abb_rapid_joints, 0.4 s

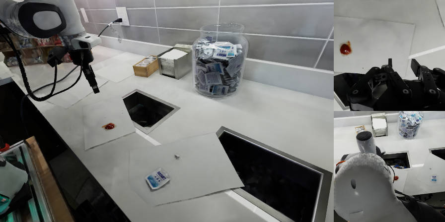R joints 1 -11 12 -152 2 141 26, 406 89 93, 0 -1 -100, 28 96 -1, 47. Camera 224 -575 404, 51 61 -61, 71 -70 -11
MoveAbsJ [0.6,-10.8,12.2,-151.7,2.5,141.2,26.1], vmax, fine, tool0;
g_MoveTo 46.7;

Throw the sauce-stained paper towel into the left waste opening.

MoveAbsJ [0.6,-2.7,14.4,-149.6,0.7,147.4,33.9], vmax, fine, tool0;
g_MoveTo 40.8;
